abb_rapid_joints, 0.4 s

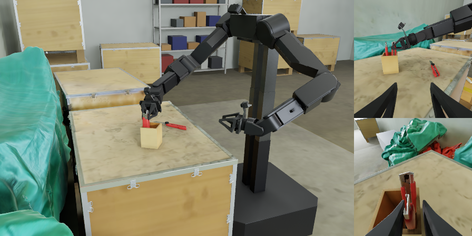R joints -52 -4 59 -29 -38 27 1, 721 128 129, 49 80 -34, 84 -54 -7, 26. L joints -19 -50 -16 87 25 -30 43, 402 290 137, 70 -71 8, -71 -70 0, 48. Torso joints 51. Base. Camera 1046 1471 628, -32 -88 -34, -94 34 0
T_ROB_R: MoveAbsJ [-51.7,-3.8,58.7,-28.7,-38.1,27.1,0.6], vmax, fine, tool0;
T_ROB_R: g_MoveTo 25.5;
T_ROB_L: MoveAbsJ [-19.2,-50.4,-15.9,87.4,25.4,-29.6,43.1], vmax, fine, tool0;
T_ROB_L: g_MoveTo 48.5;
Set_torso [50.9];
Set_base [0.0,0.0,0.0];

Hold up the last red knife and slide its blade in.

T_ROB_R: MoveAbsJ [-47.3,4.2,56.8,-44.6,-40.4,23.4,8.9], vmax, fine, tool0;
T_ROB_R: g_MoveTo 26.0;
T_ROB_L: g_MoveTo 50.1;
Set_base [-0.1,-0.2,0.0];
